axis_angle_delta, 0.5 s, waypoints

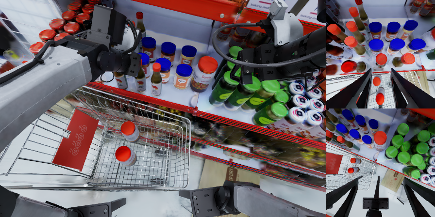R 277 -269 311, 45 2 -89, 2 -100 -1, 98. L 445 26 189, 61 -29 -73, -42 -91 1, 41. Camera 61 -9 583, 45 -11 -88, -12 -99 6

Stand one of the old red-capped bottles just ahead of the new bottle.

right position: 0.0 0.0 0.0
left position: 1.2 -0.2 2.3; rotation: -0.35 -0.93 0.11 4.7; gripper: 4.1
